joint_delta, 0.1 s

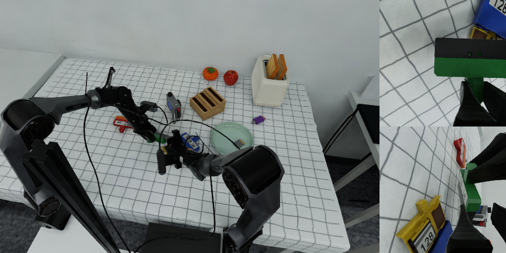R joints 42 93 -28 -8 -35 -68, 277 -20 94, 61 65 -45, 50 13 86, 35. L joints -28 105 -74 -24 57 9, 296 53 84, -6 -35 -93, -42 -84 35, 20. Camera -158 -172 766, 61 9 -78, 16 -99 1

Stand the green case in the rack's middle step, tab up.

R492542480474469537501 L500500500500500500480
